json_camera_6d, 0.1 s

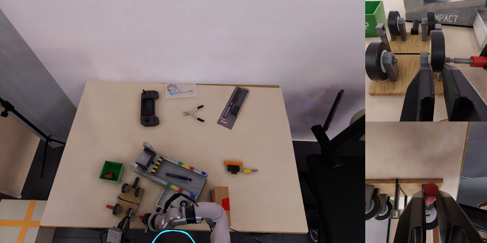R -162 411 982, -60 21 77, -30 84 -46, 12. L -233 412 974, 29 -68 67, 95 26 -15, 12. Camera 1099, -1 -48 -88
{"right": {"position": [-0.162, 0.411, 0.982], "rotation": [0.740, 0.504, 0.445, -0.295, 0.838, -0.458], "gripper": 0.012}, "left": {"position": [-0.233, 0.412, 0.974], "rotation": [0.073, -0.682, -0.727, 0.953, 0.262, -0.151], "gripper": 0.012}}

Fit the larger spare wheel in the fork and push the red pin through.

{"right": {"position": [-0.162, 0.411, 0.981], "rotation": [0.741, 0.503, 0.444, -0.295, 0.839, -0.457], "gripper": 0.000}, "left": {"position": [-0.235, 0.416, 0.982], "rotation": [0.078, -0.685, -0.724, 0.956, 0.258, -0.142], "gripper": 0.000}}
